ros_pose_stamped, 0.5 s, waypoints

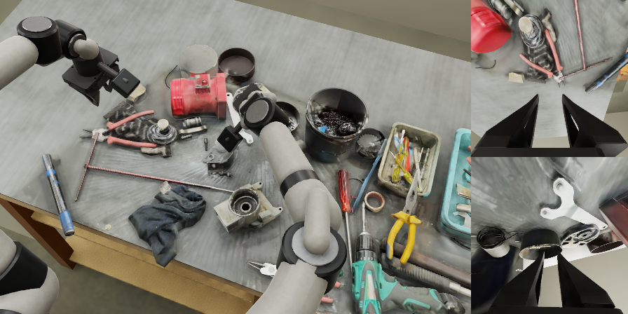R 630 -34 59, 50 -8 -86, 43 89 17, 23. L 505 304 137, -1 0 -100, -98 18 1, 41. Camera 4 -191 947, 48 18 -86, 35 -94 0
right_pose: {position: {x: 0.6297, y: -0.0336, z: 0.0593}, orientation: {x: 0.238, y: 0.935, z: 0.024, w: 0.260}}
right_gripper: {position: 0.0227}
left_pose: {position: {x: 0.5052, y: 0.3038, z: 0.1366}, orientation: {x: 0.641, y: -0.768, z: -0.002, w: 0.003}}
left_gripper: {position: 0.0408}

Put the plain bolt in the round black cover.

right_pose: {position: {x: 0.5542, y: 0.0609, z: 0.0569}, orientation: {x: -0.059, y: 0.980, z: 0.026, w: 0.186}}
right_gripper: {position: 0.0232}
left_pose: {position: {x: 0.5052, y: 0.3039, z: 0.1365}, orientation: {x: 0.641, y: -0.768, z: -0.002, w: 0.003}}
left_gripper: {position: 0.0423}
